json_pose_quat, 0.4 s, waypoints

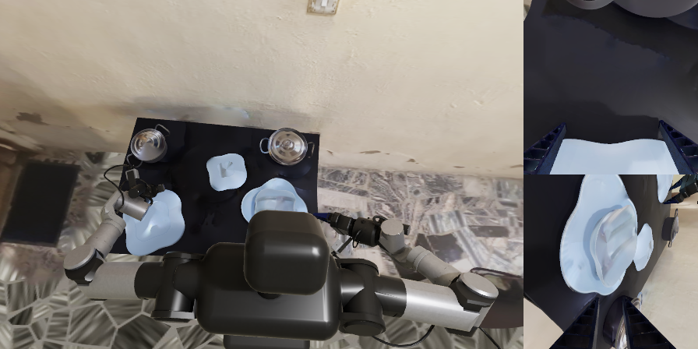R 240 -182 127, 26 79 -56, 18 53 83, 26. L 344 533 12, 47 18 -87, 37 -93 1, 100. Camera 35 13 1234, 31 2 -95, 5 -100 -1
{"right": {"position": [0.240, -0.182, 0.127], "rotation": [0.074, 0.141, 0.872, 0.463], "gripper": 0.026}, "left": {"position": [0.344, 0.533, 0.012], "rotation": [0.046, -0.949, -0.180, -0.255], "gripper": 0.100}}

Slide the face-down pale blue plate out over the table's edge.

{"right": {"position": [0.240, -0.182, 0.128]}, "left": {"position": [0.317, 0.523, 0.011], "rotation": [0.049, -0.949, -0.176, -0.258]}}
